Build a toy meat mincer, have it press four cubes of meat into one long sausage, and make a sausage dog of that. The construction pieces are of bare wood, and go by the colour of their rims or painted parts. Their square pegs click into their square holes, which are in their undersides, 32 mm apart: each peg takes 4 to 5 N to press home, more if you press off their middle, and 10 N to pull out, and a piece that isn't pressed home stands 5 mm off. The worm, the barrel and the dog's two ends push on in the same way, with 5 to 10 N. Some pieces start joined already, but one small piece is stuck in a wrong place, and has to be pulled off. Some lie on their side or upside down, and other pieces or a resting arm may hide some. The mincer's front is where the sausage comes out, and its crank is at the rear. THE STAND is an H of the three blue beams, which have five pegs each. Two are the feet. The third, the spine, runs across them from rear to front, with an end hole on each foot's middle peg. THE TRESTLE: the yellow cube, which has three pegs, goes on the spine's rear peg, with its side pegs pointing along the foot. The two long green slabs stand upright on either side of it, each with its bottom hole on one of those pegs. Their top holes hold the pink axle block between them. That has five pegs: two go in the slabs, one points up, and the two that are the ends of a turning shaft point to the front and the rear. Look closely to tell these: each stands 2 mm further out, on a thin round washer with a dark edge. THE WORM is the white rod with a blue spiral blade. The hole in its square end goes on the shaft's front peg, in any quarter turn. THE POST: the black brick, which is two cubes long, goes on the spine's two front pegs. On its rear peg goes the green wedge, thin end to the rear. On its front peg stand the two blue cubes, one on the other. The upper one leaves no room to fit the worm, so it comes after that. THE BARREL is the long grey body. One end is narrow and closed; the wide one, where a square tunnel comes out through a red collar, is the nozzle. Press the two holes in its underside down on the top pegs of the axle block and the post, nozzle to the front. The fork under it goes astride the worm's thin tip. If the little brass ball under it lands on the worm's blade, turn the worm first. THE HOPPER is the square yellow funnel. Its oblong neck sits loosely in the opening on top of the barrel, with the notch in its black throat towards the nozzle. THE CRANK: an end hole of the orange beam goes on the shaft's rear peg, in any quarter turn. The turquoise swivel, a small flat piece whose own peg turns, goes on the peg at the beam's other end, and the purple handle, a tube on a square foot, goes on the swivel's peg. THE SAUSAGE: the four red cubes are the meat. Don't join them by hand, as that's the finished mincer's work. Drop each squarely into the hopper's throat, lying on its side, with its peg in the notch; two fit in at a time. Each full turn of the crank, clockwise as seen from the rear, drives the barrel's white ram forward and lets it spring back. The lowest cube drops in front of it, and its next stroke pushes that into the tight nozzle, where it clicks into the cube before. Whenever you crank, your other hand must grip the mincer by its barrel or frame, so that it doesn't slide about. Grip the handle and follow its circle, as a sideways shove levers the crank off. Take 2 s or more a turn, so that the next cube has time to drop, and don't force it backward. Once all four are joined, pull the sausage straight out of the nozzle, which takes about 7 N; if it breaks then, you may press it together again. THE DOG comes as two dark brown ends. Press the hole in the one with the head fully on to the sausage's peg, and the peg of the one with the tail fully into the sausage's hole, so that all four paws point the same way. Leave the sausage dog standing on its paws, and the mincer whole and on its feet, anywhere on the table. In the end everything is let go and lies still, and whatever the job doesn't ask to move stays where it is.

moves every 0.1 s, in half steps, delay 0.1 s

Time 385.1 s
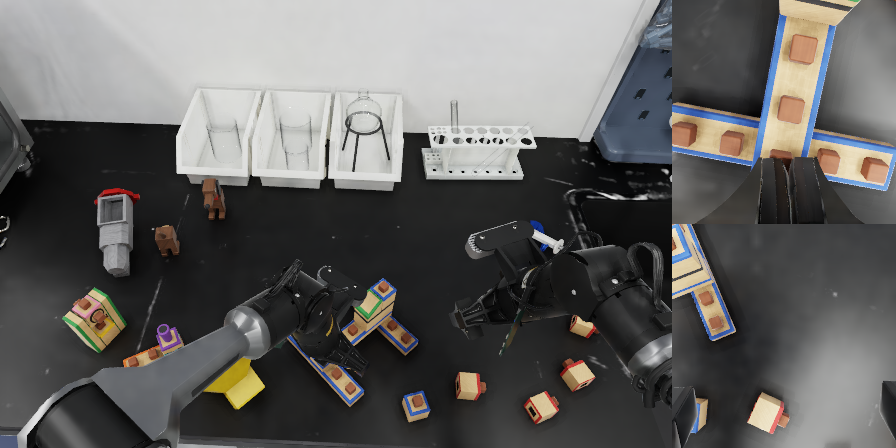C551 R555648336486591538592498539088 L498679331512598517580501440000

L496502500
L496500500
L496502500
L496502500
L496500500
L496500500
L496502500
L496502500
L496500500
L496502500
L496502500
L494504498498500502500
L492508496496500502500
L490516492494500504500
L485522489492500506500
L483528485490500506500
L481534481488500509500
L479540477486500511500
L477544473484500511500
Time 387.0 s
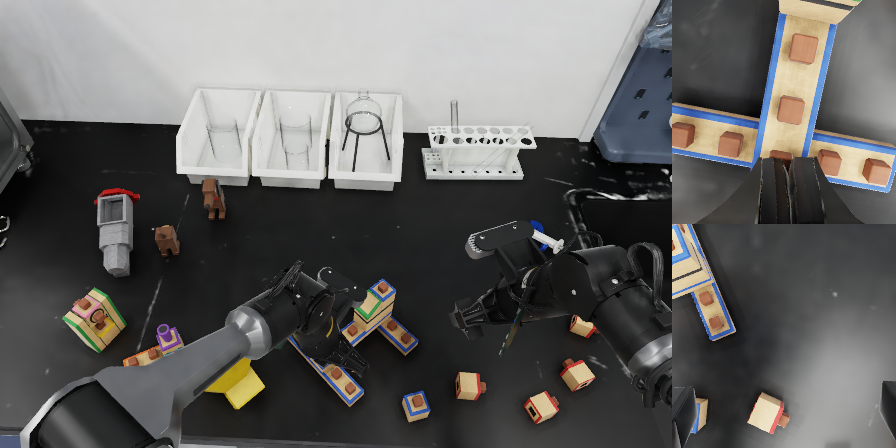C551 R555648336486591538592498539088 L497680331511598516580501440000

L475544473483500513500
L475544473483500513500
L475542473481500513500
L477542475480500511500
L477542475482500509500
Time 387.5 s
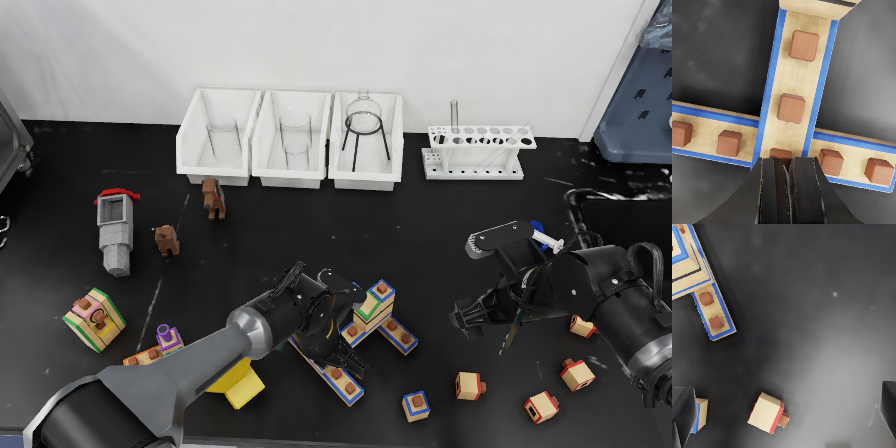C551 R555648336486591538592498539088 L497681331511598515580501440000

L477540475484500507500
L477542475486500507500
L475542473488500509500
L475542473488500511500
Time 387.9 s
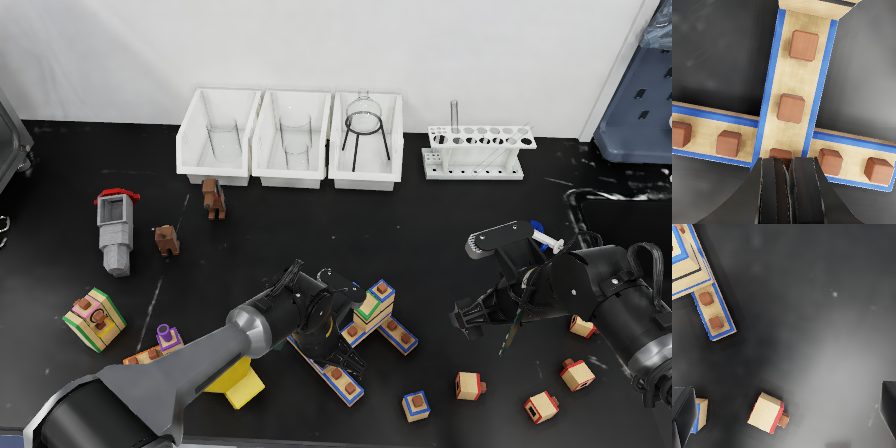C551 R555648336486591538592498539088 L497681331512598515580500440000

L475542473489500513500
L477542473487500515500
L475542473487498517500
L475542473485498517500
